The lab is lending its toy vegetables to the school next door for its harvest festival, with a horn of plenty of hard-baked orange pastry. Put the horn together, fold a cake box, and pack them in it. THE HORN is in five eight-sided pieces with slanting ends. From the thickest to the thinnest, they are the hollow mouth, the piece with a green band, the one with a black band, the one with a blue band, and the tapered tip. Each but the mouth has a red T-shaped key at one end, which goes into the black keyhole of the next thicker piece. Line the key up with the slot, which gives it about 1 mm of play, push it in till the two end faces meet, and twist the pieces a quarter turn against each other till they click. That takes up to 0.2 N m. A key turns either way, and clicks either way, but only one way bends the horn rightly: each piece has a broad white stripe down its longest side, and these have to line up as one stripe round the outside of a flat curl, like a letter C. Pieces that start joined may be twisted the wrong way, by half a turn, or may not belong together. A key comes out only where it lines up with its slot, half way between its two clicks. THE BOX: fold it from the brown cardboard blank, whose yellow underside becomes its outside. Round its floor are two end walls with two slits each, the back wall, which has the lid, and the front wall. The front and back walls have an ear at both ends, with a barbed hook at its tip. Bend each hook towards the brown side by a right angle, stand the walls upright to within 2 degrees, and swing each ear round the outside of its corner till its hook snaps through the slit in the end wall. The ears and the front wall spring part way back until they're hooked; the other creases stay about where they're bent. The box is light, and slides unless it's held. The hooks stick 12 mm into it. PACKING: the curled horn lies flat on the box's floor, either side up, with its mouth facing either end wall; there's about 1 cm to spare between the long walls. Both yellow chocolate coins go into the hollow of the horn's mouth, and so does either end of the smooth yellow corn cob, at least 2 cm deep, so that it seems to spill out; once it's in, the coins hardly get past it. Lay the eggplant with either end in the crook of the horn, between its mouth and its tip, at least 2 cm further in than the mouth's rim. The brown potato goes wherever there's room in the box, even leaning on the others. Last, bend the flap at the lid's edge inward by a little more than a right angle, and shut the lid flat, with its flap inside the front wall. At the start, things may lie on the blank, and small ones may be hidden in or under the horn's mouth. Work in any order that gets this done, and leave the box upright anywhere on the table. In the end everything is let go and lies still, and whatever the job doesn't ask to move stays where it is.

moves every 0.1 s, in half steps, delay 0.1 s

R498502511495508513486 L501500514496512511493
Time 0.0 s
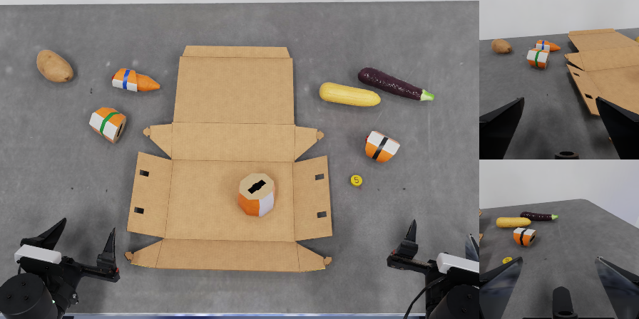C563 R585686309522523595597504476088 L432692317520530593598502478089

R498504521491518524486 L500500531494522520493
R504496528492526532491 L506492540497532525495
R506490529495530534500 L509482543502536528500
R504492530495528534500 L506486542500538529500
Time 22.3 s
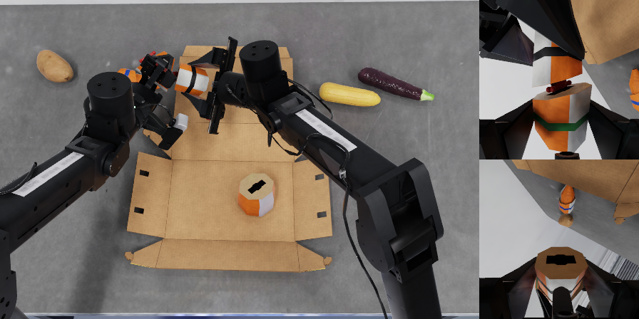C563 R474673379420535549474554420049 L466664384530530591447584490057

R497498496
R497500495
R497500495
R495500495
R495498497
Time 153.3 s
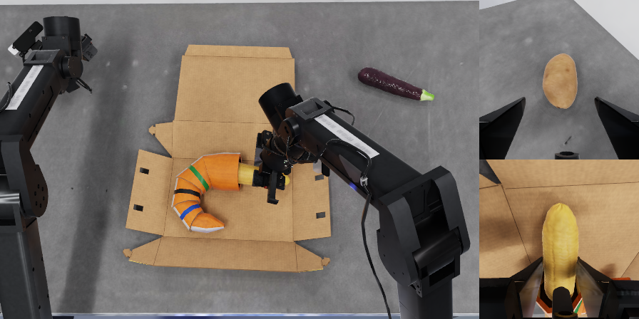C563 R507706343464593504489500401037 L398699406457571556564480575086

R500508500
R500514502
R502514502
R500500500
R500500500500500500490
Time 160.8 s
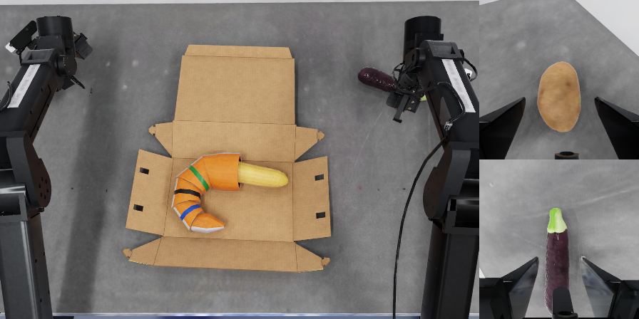C563 R590705394524588541461547421049 L393705414458570558566480573086

R502520508 L488516513
R502516508 L490514510
R502512508 L492512510
R499514506 L492512510500504500500
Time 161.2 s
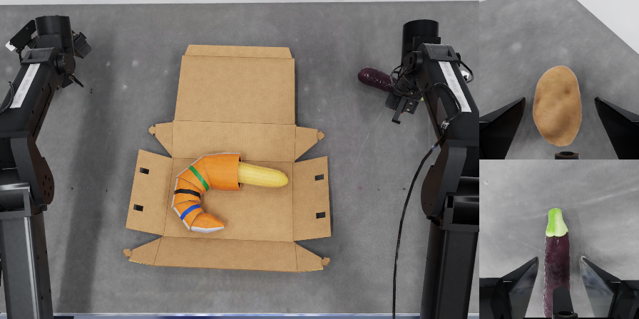C563 R591708395524588541461547421049 L391708416458571557566480573086

R499514506 L492512510
R499512506 L493508507
R496506503 L497506505
R496506501 L499502504
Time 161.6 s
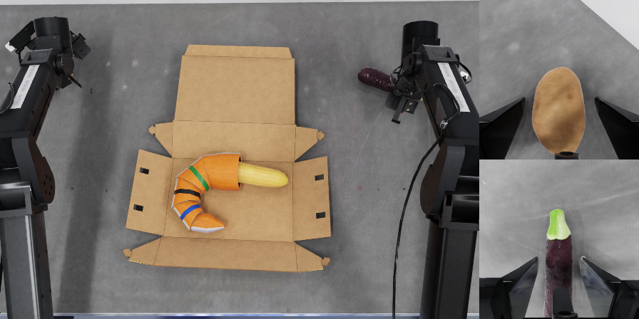C563 R591709396524588542461548421049 L390709417459571558567480572086

R496506499501500504460 L499502504500502500460
R496508499499500504460 L498500502500500500460
R496504499498500502464 L498500500500500500460
R496500499500500502472 L498502500500500500460
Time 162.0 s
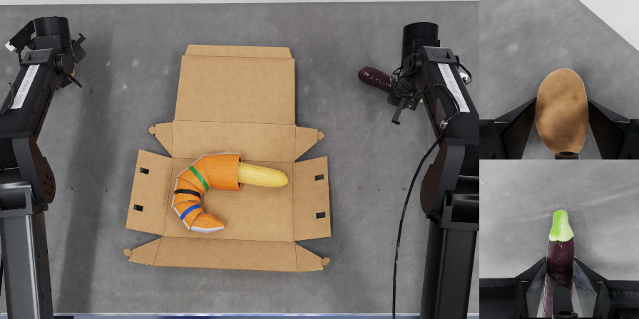C563 R591710397523588541461548421028 L390709417459571558567480572057

R496500499500500502473 L500502500500500500460
R498500498500500502473 L500500500500500500460
hold
hold
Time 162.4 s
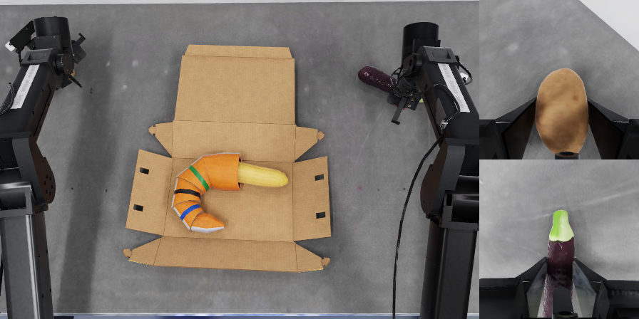C563 R591710397523588542460548422028 L390709417459571558567480572056

hold
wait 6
R500460500 L500460500
R500420500 L500420500
R501432504 L500432500
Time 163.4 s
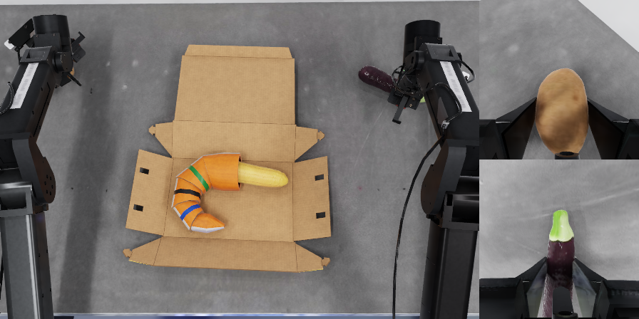C563 R591703396522588541460547421028 L390703418459570558567480572056

R502476500 L499472496
R502506498 L500508492
R501504504 L499506496
R501502506
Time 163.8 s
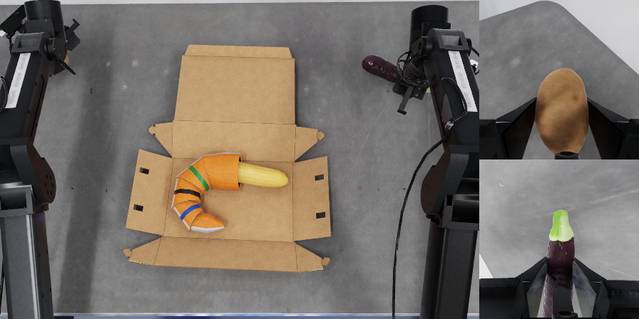C563 R591700396522589541460546421028 L390700418459570558567480572056

R501500506
R503500505
R503500505
hold
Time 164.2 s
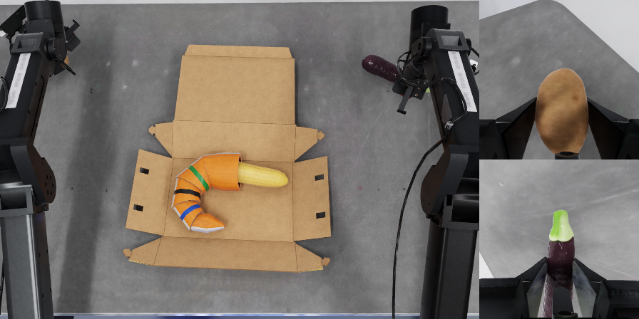C563 R591700396522588541460547421028 L390700417459571558567480572056

hold
hold
hold
R485472489498498498490
R469446476496496501490
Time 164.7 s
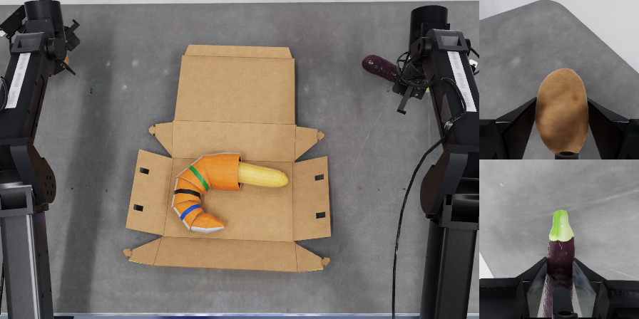C563 R591700396523588541460547421028 L390700417459571558567480572056

R449450459492492502490
R439458451491490504490
R446474454491492504490
R445486452491492504490
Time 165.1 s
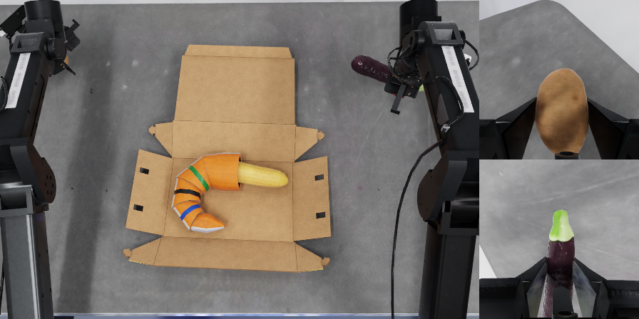C563 R582693390521590538464543417028 L390700417459571558567480572056

R443486448491492504490
R439484449491492506490
R435482450491490506490
R436486445489490506490
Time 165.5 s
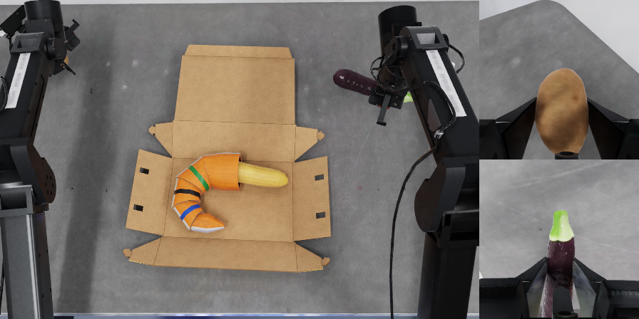C563 R571691380517593533470537412028 L390700417459571558567480572056

R438486445489492506490
R436486445491492506490
R436486445489492506490
R436486445489492506490
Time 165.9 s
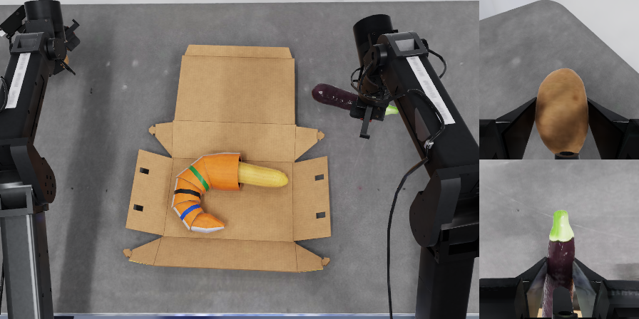C563 R560690373514595529474531409028 L390700417459571558567480572056

R438488443489492504490
R439488441489492504490
R438486443489492504490
R440486443489492506490
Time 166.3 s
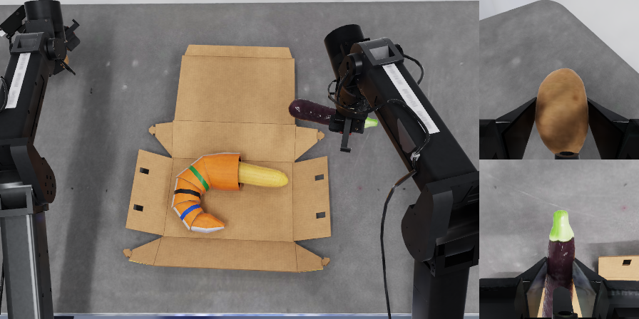C563 R549688364511597524480525405028 L390700417459571558567480572056

R439486441487492507490
R439486441487492505490
R439486441487492505490
R439486441487492505490
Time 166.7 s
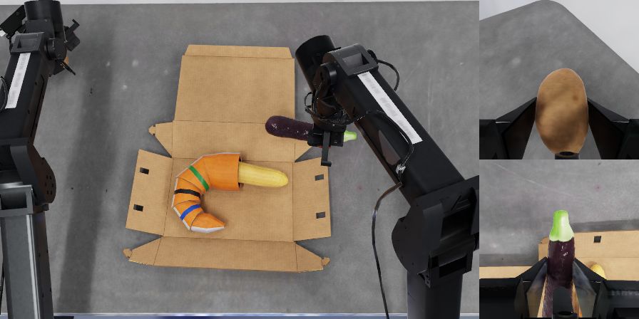C563 R536687353508598517487518402028 L390700417459571558567480572056

R441486440489492506490
R441486440489492504490
R441486438487492505490
R441486440487494505490
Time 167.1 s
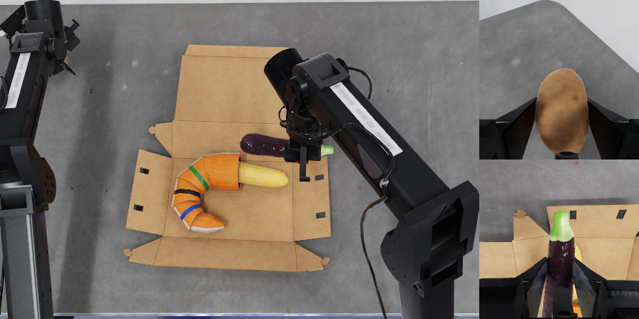C563 R524685344505599512494512401028 L390700417459571558567480572056

R445492442485494505490
R451498447486494503490
R460504451486496503490
R470504461488498502490
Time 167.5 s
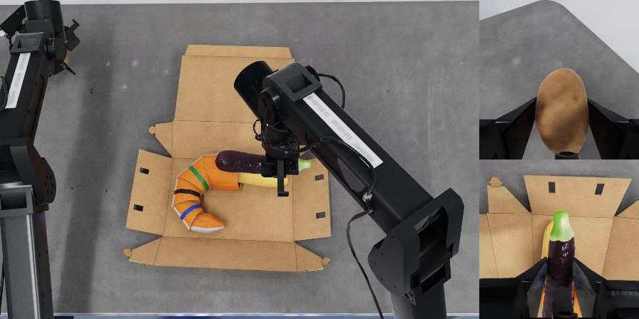C563 R514684336502600507499507400028 L390700417459571558567480572056

R480510469490498502490
R487516476492500500490
R490518480494500501490
R491514484
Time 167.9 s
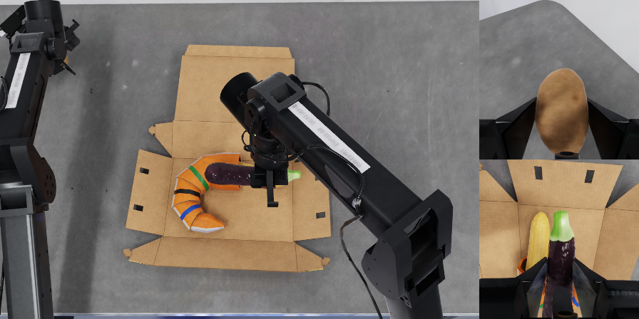C563 R511687333502600504500504400028 L390700417459571558567480572056

R491510485
R491506487496500503490
R491506485
R491506484
